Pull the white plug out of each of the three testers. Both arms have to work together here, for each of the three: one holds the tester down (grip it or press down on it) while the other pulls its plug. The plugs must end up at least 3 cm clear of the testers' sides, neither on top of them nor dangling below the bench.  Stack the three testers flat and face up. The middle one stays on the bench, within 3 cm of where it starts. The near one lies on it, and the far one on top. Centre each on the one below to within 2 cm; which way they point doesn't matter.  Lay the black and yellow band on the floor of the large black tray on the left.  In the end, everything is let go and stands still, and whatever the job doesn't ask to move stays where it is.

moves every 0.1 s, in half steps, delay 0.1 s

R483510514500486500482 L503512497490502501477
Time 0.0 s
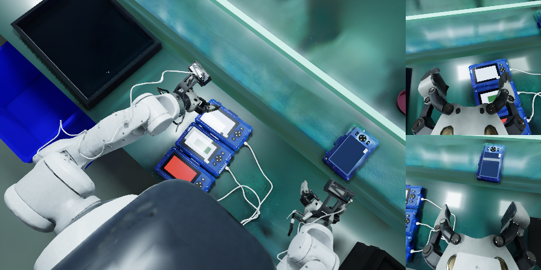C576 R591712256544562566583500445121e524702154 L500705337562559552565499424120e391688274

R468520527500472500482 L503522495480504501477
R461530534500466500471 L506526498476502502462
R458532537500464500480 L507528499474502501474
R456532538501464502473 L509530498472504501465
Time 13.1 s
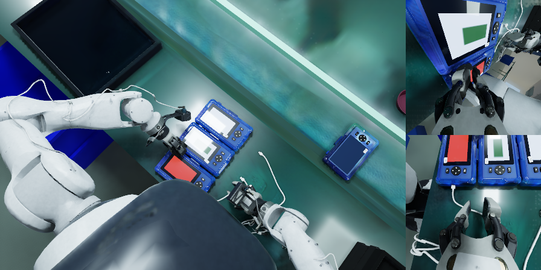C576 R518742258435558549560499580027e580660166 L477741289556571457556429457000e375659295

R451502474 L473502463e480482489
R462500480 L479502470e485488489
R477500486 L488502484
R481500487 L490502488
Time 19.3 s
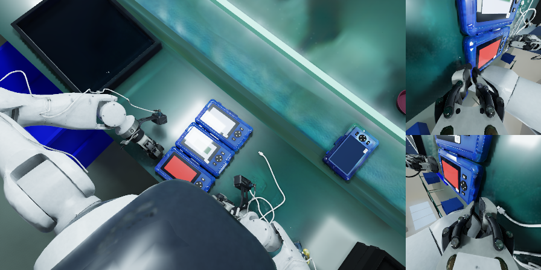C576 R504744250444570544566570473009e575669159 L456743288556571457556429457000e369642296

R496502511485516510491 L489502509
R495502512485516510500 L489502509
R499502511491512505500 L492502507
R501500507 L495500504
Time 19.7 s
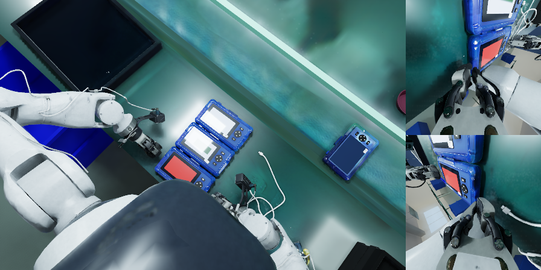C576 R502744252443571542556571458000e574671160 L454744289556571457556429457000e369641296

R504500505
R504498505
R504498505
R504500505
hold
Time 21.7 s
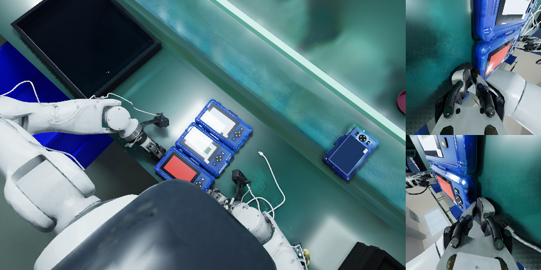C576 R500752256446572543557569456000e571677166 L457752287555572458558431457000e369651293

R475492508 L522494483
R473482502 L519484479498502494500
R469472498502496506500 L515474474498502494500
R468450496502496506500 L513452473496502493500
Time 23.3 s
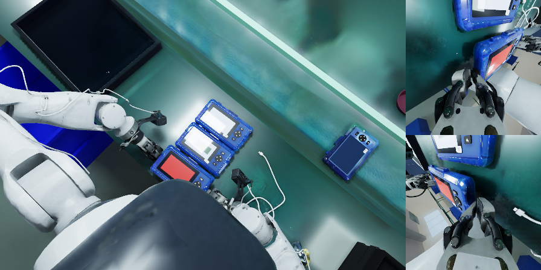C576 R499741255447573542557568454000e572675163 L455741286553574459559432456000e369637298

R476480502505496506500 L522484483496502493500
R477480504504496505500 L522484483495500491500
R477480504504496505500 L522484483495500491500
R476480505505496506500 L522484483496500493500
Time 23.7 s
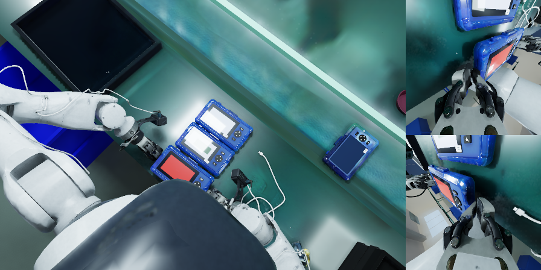C576 R499741255447574542558568454000e572675163 L456741286553574458559432456000e369637298

R474480504505496506500 L520484483496500493500
R474480504505496506500 L520484483496502493500
R474480504505494506500 L521484482496502493500
R474480504505494506500 L521484482495502491500
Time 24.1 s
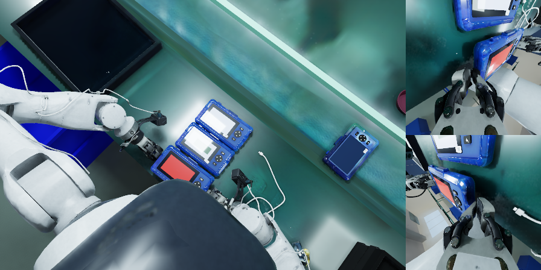C576 R499741255447573542558568454000e572675163 L456741286553574458559432456000e369637298

R474480504504496507500 L522484483495502491500
R474482504504496507500 L522484483496500493500
R476482505505496506500 L524484485498500491500
R476482505505496506500 L522482483498502491500
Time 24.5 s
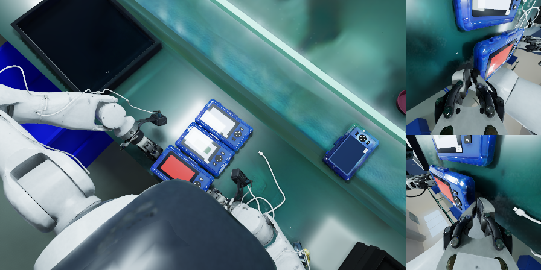C576 R499741255447573542558568454000e572675163 L456741286553574459559432456000e369638297

R474480504505496506500 L521482482496502493500
R474480504504496507500 L520484480495502491500
R489480520504496507500 L534484500495502491500
R503480540505494506500 L548484516495502491500
R516480558507496505500 L564482537498500491500
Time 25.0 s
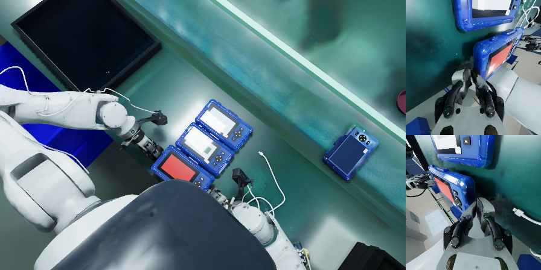C576 R501741258446573542557568454000e572675165 L458741288553573457559432456000e369641297

R518480561505496506500 L565482542499500490500
R518480561505496506500 L566482543499500490500
R518480561504496505500 L566484543498500491500
R518480561504496505500 L566484543498500491500
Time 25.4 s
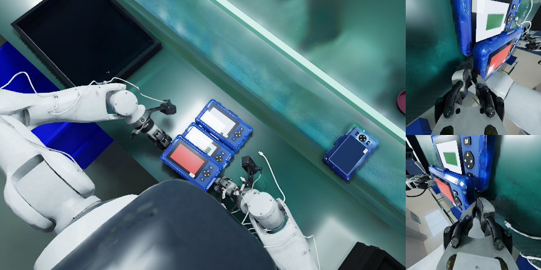C576 R509741268446573542557568454000e573674172 L466740299553573458559432456000e373652296

R518480561507496505500e491508539 L566484543498500491500
R516482558507496505500e489510536 L562486539498500491500
R513486555504496505500 L560490536499500493500
R500496537504496505500 L547502518499502493500
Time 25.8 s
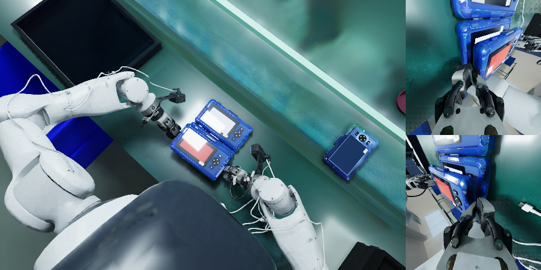C576 R517741279446573542557568455000e572675178 L474741309554573458559432457000e379661297

R488504523504496505500 L537510503498502491500
R478506508502496506500 L525510489496502493500
R474502504504494505500 L521504485498502494500
R474498504504494505500 L521500485498502494500
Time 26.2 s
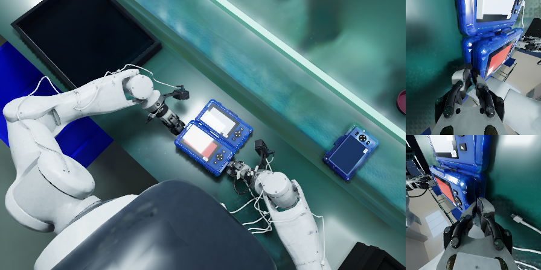C576 R519744281446573543557569455000e571676181 L476744311555573459559432457000e382665297

R474498504504496505500 L522500486498502494500
R483494496502496506500 L510494494498502494500
R495490488502496506500 L500490500498504494500
R506488479501496504500 L491488508498502494500
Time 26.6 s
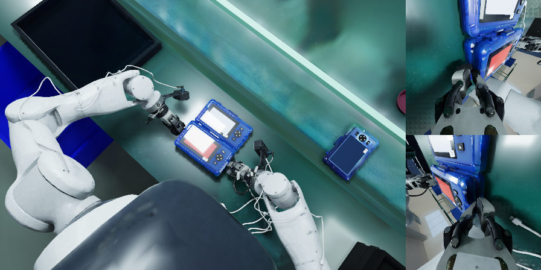C576 R519744280445571543556570456000e571676180 L475744311555572457557430457000e382665297

R517492477 L482494519
R531498505 L496500535
R536500532 L521502545
R539498551e489506539 L541498554
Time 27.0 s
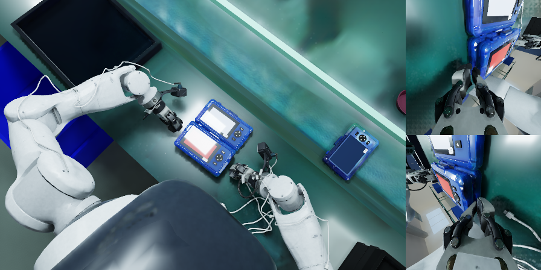C576 R522744280443571542556571457000e572675180 L474744315556571457557429458000e384665298

R540500550e487506540 L544498554
R539500551 L543498556
R540500550 L543498556
R526498530 L529498536
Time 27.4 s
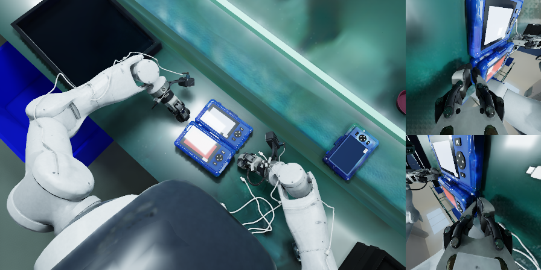C576 R530744289443571542556571457000e570675188 L481744326556571457556429457000e394670302

R524498527 L526498530
R524502527 L523500530
R525500532 L530498532
R514500517 L520498520
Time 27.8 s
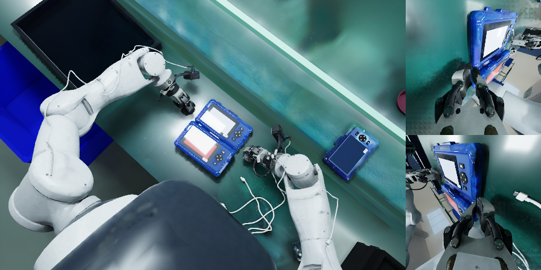C576 R535744296443571543556571457000e568674194 L486744332556571457556429458000e402671304

R512500514 L516498515
R512500514 L513500515e523488517
R513500515 L516498515e523486517
R510500512 L510498515
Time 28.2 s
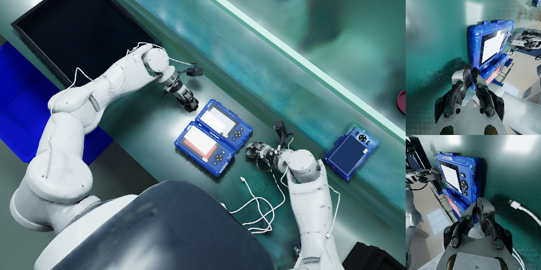C576 R538744299444571543556571457000e567673199 L489744336556571457556429457000e407671307

R509500511 L510498515
R508500509 L512498511
R509500511 L512500511
R508502509 L511500509
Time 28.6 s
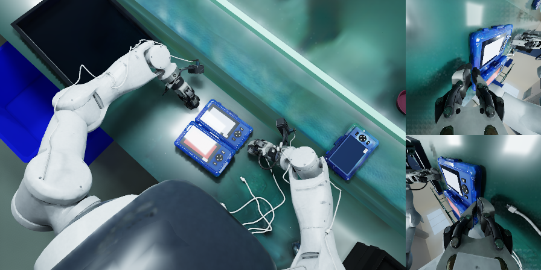C576 R539744301444571543556571457000e566673201 L490744338557571457556429458000e410670308

R504500505 L510498505e512490511
L505498503e507490508
hold
hold
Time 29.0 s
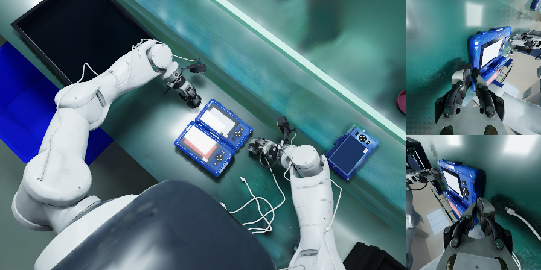C576 R540744302444571543556571457000e565672203 L491744339557570457556429458000e412669309

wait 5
R494520502 L506520495
R487540506 L512540490
R482542507 L517538483
R484530509 L518526484
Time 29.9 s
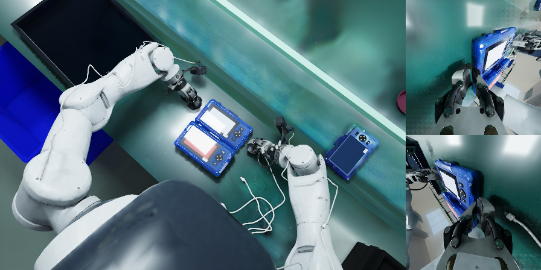C576 R538749303443571542557571457000e563673205 L492750338556571457556429457000e414670308

R488514510 L515512490
R491506508 L512504490
R492502507 L511500491
R488502508 L511500491
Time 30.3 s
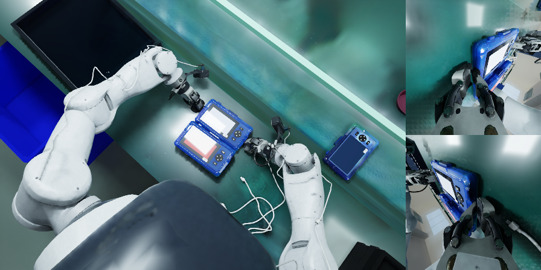C576 R537751304444571542557570457000e560674207 L495751337556571458556430457000e416671308

R487500509 L511502488
R482498510 L514502485
R479496513 L515500484e502494506
R475494514 L518498481e504494505
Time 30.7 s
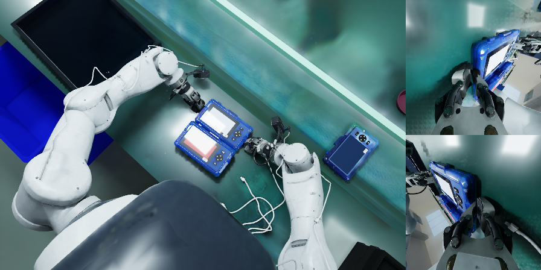C576 R537752305445572542557569456000e560674208 L495751337556572459558430457000e416671308

R480486520 L522490489
R485478526 L527482495
R486456523505496503500 L529462496496504495500
R484438519505498503500 L529444494498502494500
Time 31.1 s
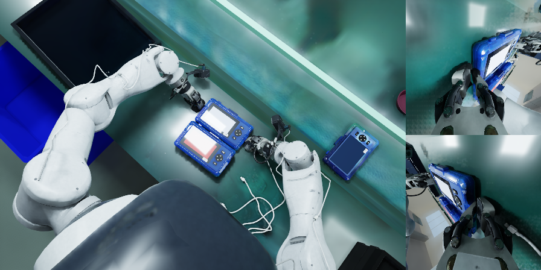C576 R538751306446573542558568455000e560673209 L495750337554573458559431457000e415669309

R480420517504498505500 L528426492499502493500
R479412515507496505500 L523416490499502493500
R478416514507496505500 L521424487498504494500
R476424512505496506500e511494491 L522430486498504494500
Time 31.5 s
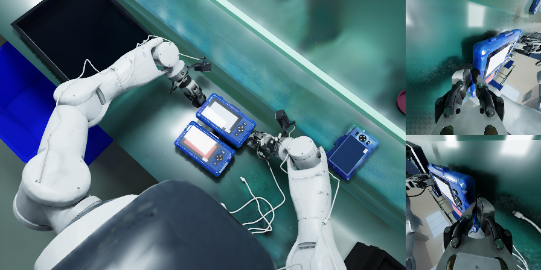C576 R538738307446573542557568454000e564670206 L496737338554573459559432457000e411666311

R476448512505496506500e500502497 L522454486498502494500
R476468512507496505500 L522474486499502493500
R475484508504496505500 L521486485496504493500
R475484508504496505500 L520488483496504493500
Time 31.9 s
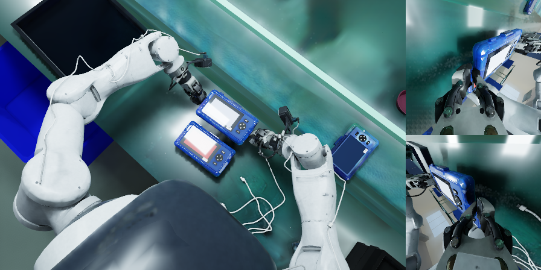C576 R539734308446573542557568455000e565669205 L496733339555573459559432457000e408664312

R475484508504496505500 L521490485498502494500
R475484508504496505500 L521488485498502494500
R475484508504496505500 L521488485498502494500
R474484509504496505500 L521490485498504494500
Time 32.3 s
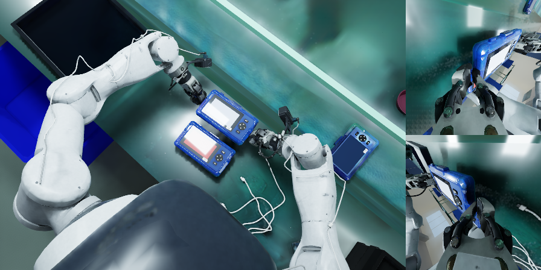C576 R539734307446573542557568455000e565669205 L496733339555573459559431457000e409664312

R474484509504496505500 L520490483498504494500
R474484509504496505500 L520490483496502495500
R474484509504496505500 L520490483496502495500
R474484509504496505500 L520490483498504494500
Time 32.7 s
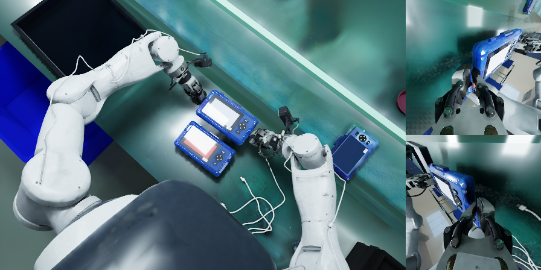C576 R539734307446573542557568455000e566670205 L496733339555573459559431457000e408664312

R475484508504496505500 L521488485498504494500
R460484490505496506500 L507490465498504494500
R447484472505496506500 L491490447498502494500
R435484456505496506500 L480490430496502495500
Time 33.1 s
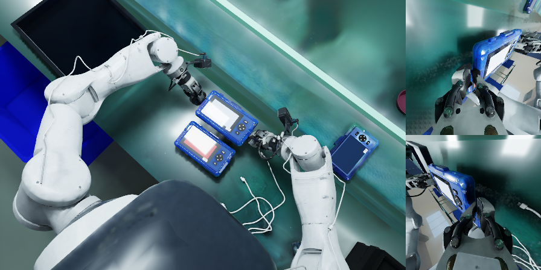C576 R536734304446573542557568455000e567671201 L494733336555573460559432457000e404663311

R433484453504496505500 L476490426496504495500
R431484451504494505500 L476490423495504494500
R431482451505494506500 L475490422495504494500
R433482450505496506500 L475490422496504495500
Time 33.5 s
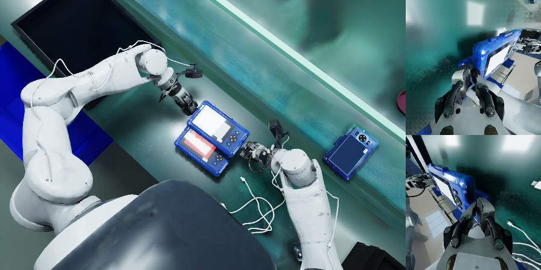C576 R528734293447574542558568455000e569674190 L486733325555573460559432457000e391659307

R433482450505496506500e494526450 L475490422496504495500
R434482451505494506500e491526453 L476492423495504494500
R434484454504496507500 L476492423495504494500
R448496471504496507500 L489502441495504494500
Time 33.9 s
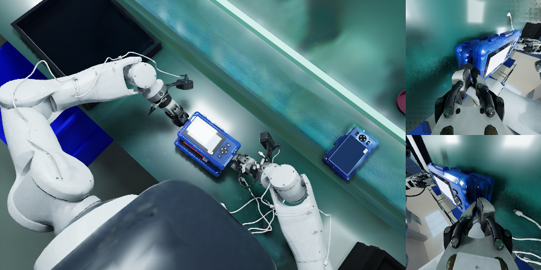C576 R520734283447573542558568454000e569678181 L478733314555573460559432456000e383654304

R460506487505496506500 L503510458493504495500
R472504501505496506500 L515508471495504494500
R474500501504494505500 L519504476495502494500
R477496504504496505500 L520502477496502493500
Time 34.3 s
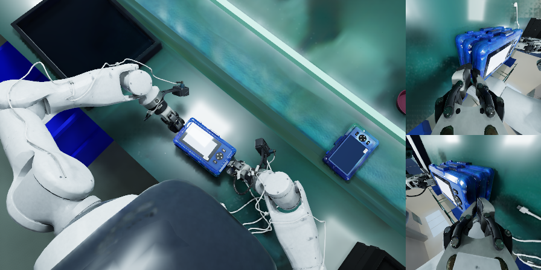C576 R518737280446573542557568455000e569679178 L476737312554573459559432456000e381653303

R474496504504496505500 L519502479496502493500
R485494497504496505500 L507498486495502494500
R494492490502496506500 L498492494495502494500
R506492482501496504500 L489490502496502495500
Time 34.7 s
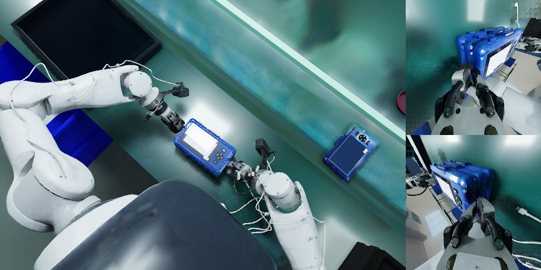C576 R518737280445572543557570456000e569679177 L476737311556572458557430457000e380653303

R517492480 L479494513
R535482470502492493500 L475488529511498506500
R542466463502482487500 L480476538525494513500
R547462459504480483500 L495470544532496515514
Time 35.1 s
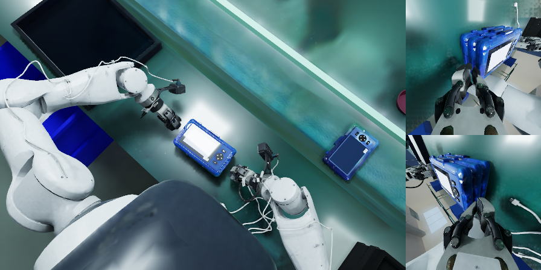C576 R522735274444573540561569460000e571676173 L472735315554575462559434454000e379651303

R546468458504482483500 L505472546533498514507
R543480452503480482514e515474468 L523480551532498512518
R543486449503476482508e514476470 L532486552530498514513
R543490449503478482512 L543490550529498512524
